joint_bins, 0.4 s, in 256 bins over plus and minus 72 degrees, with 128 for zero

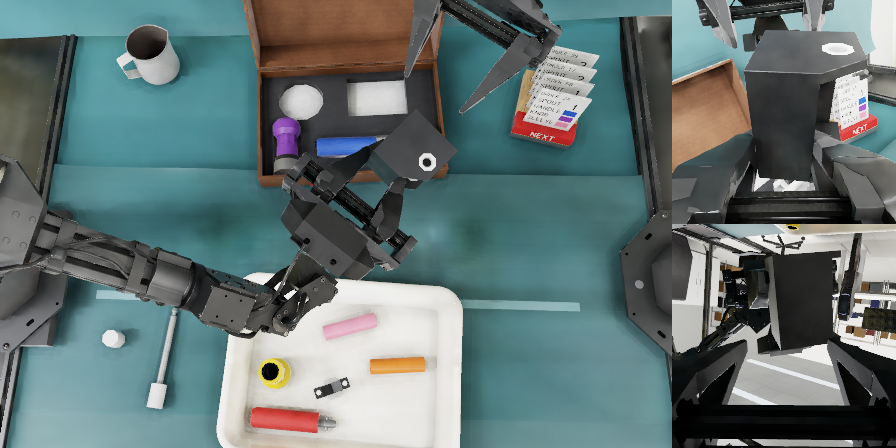R joints -51 13 6 63 96 60, 162 -102 258, -75 53 -40, -53 -84 -11, 62. L joints -9 26 17 110 73 -124, 103 -53 197, 80 -59 4, -57 -79 -21, 29. Camera -159 -11 792, 30 3 -95, 2 -100 -2

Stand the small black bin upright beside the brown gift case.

128 128 128 128 128 128 229 125 127 123 118 130 121 0
